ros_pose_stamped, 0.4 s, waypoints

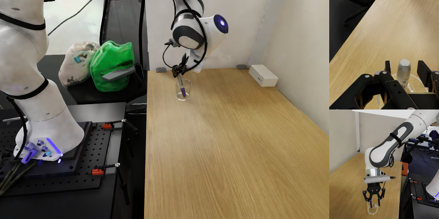R 476 316 121, -29 54 -79, 89 46 -1, 45. Camera 338 -456 529, 7 77 -63, 100 -9 -1
pose: {position: {x: 0.4761, y: 0.3160, z: 0.1210}, orientation: {x: -0.492, y: -0.807, z: -0.166, w: 0.282}}
gripper: {position: 0.0450}

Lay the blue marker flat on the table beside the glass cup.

pose: {position: {x: 0.4776, y: 0.3161, z: 0.1188}, orientation: {x: -0.489, y: -0.807, z: -0.171, w: 0.283}}
gripper: {position: 0.0456}
